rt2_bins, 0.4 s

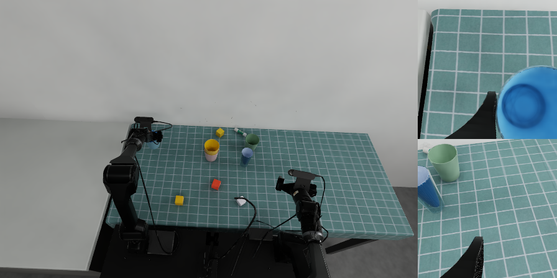R 230 -325 219, 76 -10 -65, -14 -99 0, 99. L 467 338 137, 56 3 -83, 4 -100 -1, 77. Camera -184 27 1086, 57 1 -82, 6 -100 3

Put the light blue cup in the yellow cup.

0 128 128 128 128 128 128 0 118 59 173 127 128 88 88
